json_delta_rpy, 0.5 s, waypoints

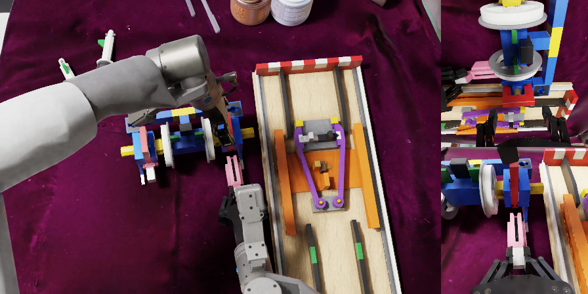R 395 -5 40, 85 18 -50, 21 -98 0, 14. L 499 24 140, 5 -25 -97, 98 21 0, 66. Camera 126 13 1113, 32 2 -95, 6 -100 0

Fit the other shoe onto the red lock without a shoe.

{"right": {"position": {"x": -0.2, "y": 0.1, "z": 0.4}, "rotation": {"roll": -0.1, "pitch": -0.1, "yaw": 0.1}, "grip": 0.00}, "left": {"position": {"x": 0.5, "y": -4.0, "z": -16.4}, "rotation": {"roll": -0.1, "pitch": 0.1, "yaw": 0.1}, "grip": 0.92}}
